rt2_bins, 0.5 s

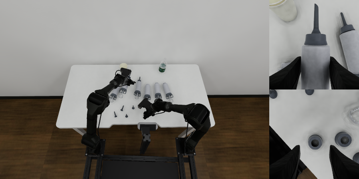R 215 -54 69, 13 20 -97, 75 -66 -4, 45. L 478 99 96, 47 -16 -87, -34 -94 -1, 43. Camera -164 45 1079, 50 -1 -87, -1 -100 0

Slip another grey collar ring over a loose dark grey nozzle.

0 128 128 128 128 128 128 133 128 128 128 128 128 128 172
